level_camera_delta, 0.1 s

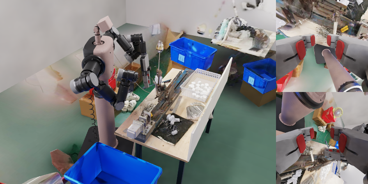R -96 1057 1633, -19 64 74, 8 -74 66, 64. L 82 1137 1767, 13 98 -16, -25 -13 -96, 49. Camera 1346, 0 56 83, 100 0 0

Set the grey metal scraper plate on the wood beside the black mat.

R502501501507501502499 L500500500500500500504
